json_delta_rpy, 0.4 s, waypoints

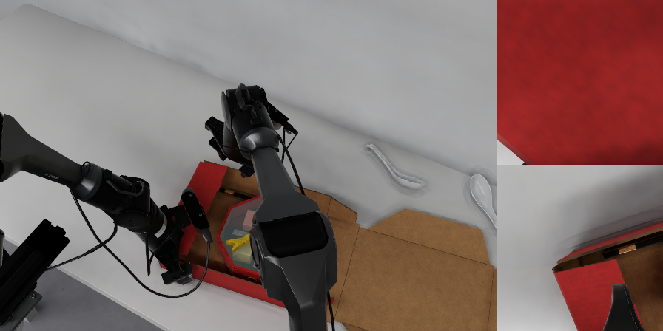R 374 27 129, 18 18 -97, -21 -95 -22, 46. L 204 66 14, 19 -15 -97, -64 -77 -1, 99. Camera -201 -297 984, 54 28 -79, 46 -89 0

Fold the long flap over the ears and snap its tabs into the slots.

{"right": {"position": {"x": -19.9, "y": 51.5, "z": 2.2}, "rotation": {"roll": -2.4, "pitch": -5.2, "yaw": 13.4}, "grip": 0.47}, "left": {"position": {"x": -0.1, "y": 0.2, "z": -0.1}}}
